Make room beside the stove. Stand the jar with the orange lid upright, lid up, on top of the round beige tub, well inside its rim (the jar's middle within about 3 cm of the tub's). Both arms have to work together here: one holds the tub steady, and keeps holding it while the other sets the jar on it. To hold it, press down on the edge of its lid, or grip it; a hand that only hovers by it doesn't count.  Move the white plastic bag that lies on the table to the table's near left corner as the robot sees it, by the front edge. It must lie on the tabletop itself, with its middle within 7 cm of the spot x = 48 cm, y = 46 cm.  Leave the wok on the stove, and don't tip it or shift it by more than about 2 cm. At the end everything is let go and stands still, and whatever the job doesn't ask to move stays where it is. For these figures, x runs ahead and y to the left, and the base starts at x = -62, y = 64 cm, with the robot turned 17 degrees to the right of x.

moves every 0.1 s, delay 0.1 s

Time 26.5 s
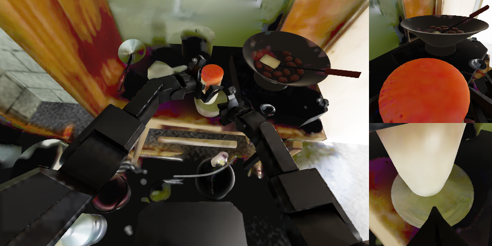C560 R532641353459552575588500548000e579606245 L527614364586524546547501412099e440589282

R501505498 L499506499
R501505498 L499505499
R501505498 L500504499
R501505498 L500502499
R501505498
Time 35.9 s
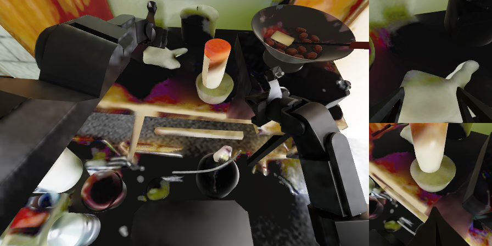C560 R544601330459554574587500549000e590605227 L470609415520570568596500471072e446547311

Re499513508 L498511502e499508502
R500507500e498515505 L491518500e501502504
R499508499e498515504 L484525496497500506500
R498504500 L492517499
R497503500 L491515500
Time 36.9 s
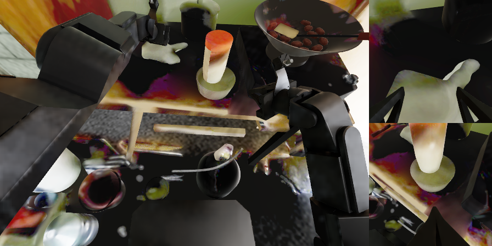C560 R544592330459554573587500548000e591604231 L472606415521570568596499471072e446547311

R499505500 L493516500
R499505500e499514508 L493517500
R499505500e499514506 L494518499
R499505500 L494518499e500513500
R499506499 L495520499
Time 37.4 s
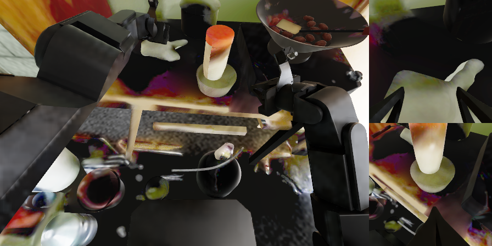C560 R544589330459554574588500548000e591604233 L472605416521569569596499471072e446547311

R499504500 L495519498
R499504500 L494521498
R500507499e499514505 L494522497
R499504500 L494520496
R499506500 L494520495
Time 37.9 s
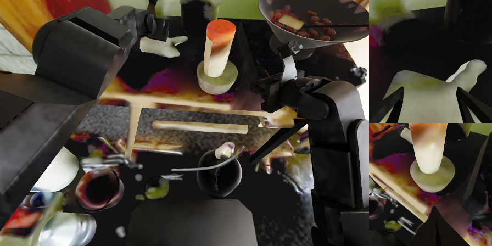C560 R544585330459554574588500548000e591604235 L472602417522568570596500471072e446547311

R499505499 L487521487496500502500e481545484
R499503499 L479521480496500502500e469563474
R499502499 L470520476500498495500
L459518475499499504500
L460514473
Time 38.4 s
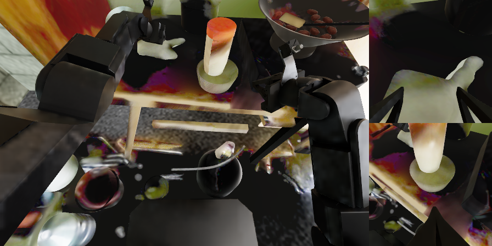C560 R544585330459554574588500548000e591604235 L467603412523569569595499469072e438562303

L464514469
L467514465
L470515463
L479514475
L481514474
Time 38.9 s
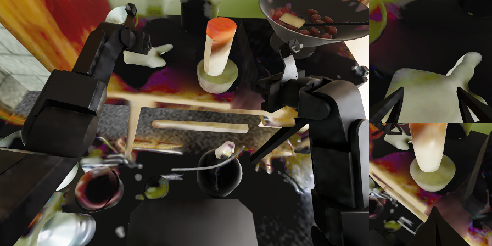C560 R544585330459554574588500548000e591604235 L455604399522568570595500470072e426577289

L481514467497499501500
L481516472
L482514476
L483514474497499501500
L482516471497499502500
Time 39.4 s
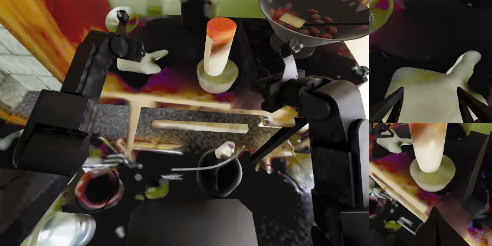C560 R544585330459554574587500548000e591604235 L451604388522568570595500470072e421583280

L485515481498499502500
L488514485498499502500
L488515484497499502500
L487515483497500502500
L488514485497499501500
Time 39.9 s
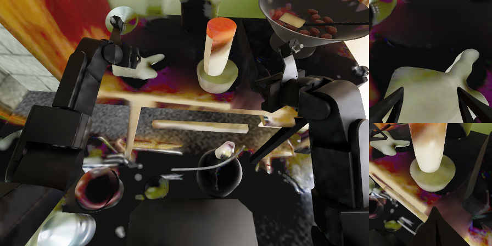C560 R544585330459554574587500548000e591604235 L448604381522567571596500470072e417587273

L488515486497499502500
L490515487497500502500
L489515487496499502500
L488515487496499501500
L490514489497499501500
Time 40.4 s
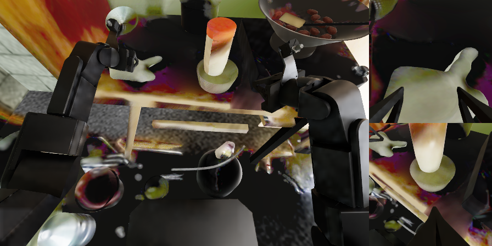C560 R544585330459554574587500548000e591604235 L446604377522568570596500470072e415588270

L490515492497499502500
L492515494497500502500
L492515494497499502500
L492515494497499502500
L493515494497499502500
L493514495497499502500
L494513496497499501500
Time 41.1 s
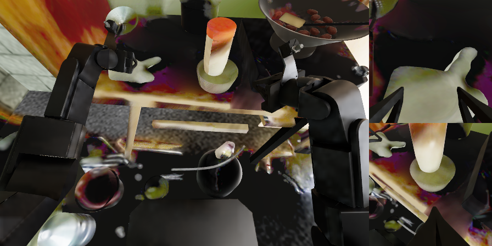C560 R544585330459554574587500548000e591604235 L445604376522568570595500470072e414589268

L494513496497499501500
L494513496497499501500
L494513496497499501500
L495513496497499501500
L495513496497499501500
L495513496497499501500
L495513496497499501500
L495513496497499501500
L495512496497499501500
L495512496497499501500
L495500497
L495487497
L496474499
L499463502
L499453497505501499500
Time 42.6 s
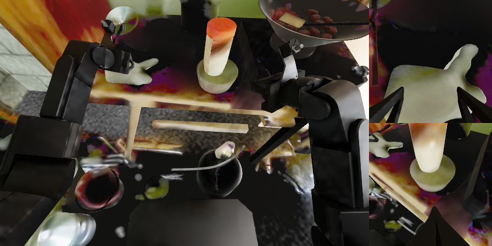C560 R544585330459554574587500548000e591604235 L443603373519574565596499472072e413588268

L497445492506501499500
L494443485506500500500
L495445482506500500500
L500460490507501500500
L502477500506501500500e493495502
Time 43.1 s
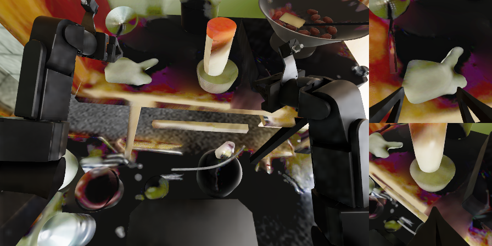C560 R544585330459554574587500548000e591604235 L440584365519573565596499472072e409586267

L504490502503501500500e496496503
L503490502503501501500
L505490503503501500500
L505490503504501500500
L505493502
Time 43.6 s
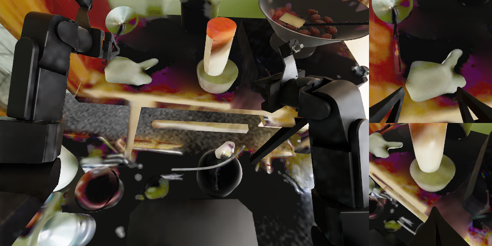C560 R544585330459554574587500548000e591604235 L439582365519572567596500473072e408585266

L504495502
L502497502
L502499501
hold
hold
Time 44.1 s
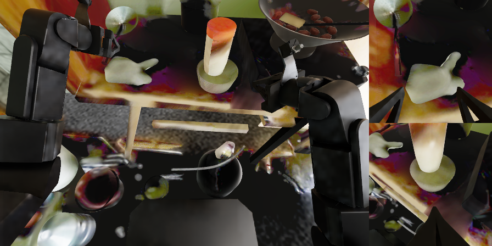C560 R544585330459554574587500548000e591604235 L440580365520570568596500472072e408585267

hold
hold
L500502500
L501502500
L500502500
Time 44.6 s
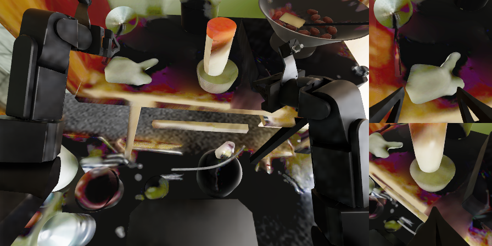C560 R544585330459554574587500548000e591604235 L440580365520570568596500472072e408585267

L500502500
L500502500
L500502500
L500502500
L500502500
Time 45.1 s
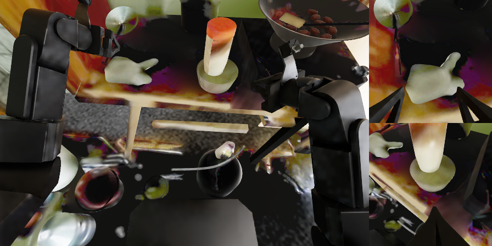C560 R544585330459554574587500548000e591604235 L440580365520570568596500472072e408585267

L500502500
L500502500
L500502500
hold
L500502500
done
